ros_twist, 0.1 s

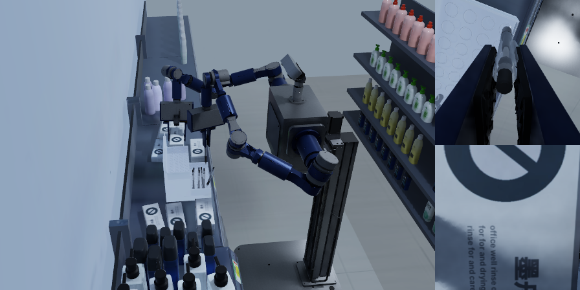R 507 -170 90, 5 26 -97, 100 -6 4, 67. L 382 13 174, 2 -1 -100, -94 -35 -1, 9. Camera 490 1562 1227, -8 -82 -56, -99 10 0

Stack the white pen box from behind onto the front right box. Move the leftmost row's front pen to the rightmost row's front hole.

right_twist: {linear: {x: -0.217, y: 0.014, z: -0.014}, angular: {x: 0.00, y: 0.02, z: 0.16}}
right_gripper: {position: 0.051}
left_twist: {linear: {x: 0.003, y: 0.001, z: -0.064}, angular: {x: 0.00, y: 0.00, z: 0.00}}
left_gripper: {position: 0.002}
